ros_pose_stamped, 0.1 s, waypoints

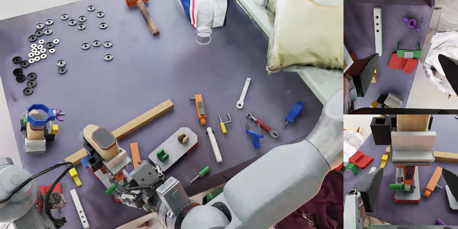R 481 0 208, 82 27 -51, 32 -95 0, 75. L 484 221 154, 18 2 -98, -13 99 -1, 77. Camera 107 52 1030, 50 -23 -84, -42 -91 0
right_pose: {position: {x: 0.4810, y: -0.0002, z: 0.2079}, orientation: {x: -0.857, y: -0.139, z: -0.490, w: 0.079}}
right_gripper: {position: 0.0750}
left_pose: {position: {x: 0.4844, y: 0.2213, z: 0.1544}, orientation: {x: -0.067, y: 0.993, z: 0.002, w: 0.093}}
left_gripper: {position: 0.0774}

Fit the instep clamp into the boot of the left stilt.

right_pose: {position: {x: 0.4854, y: 0.0007, z: 0.2138}, orientation: {x: -0.856, y: -0.134, z: -0.493, w: 0.080}}
right_gripper: {position: 0.0748}
left_pose: {position: {x: 0.5058, y: 0.2316, z: 0.1294}, orientation: {x: -0.068, y: 0.993, z: 0.005, w: 0.093}}
left_gripper: {position: 0.0769}
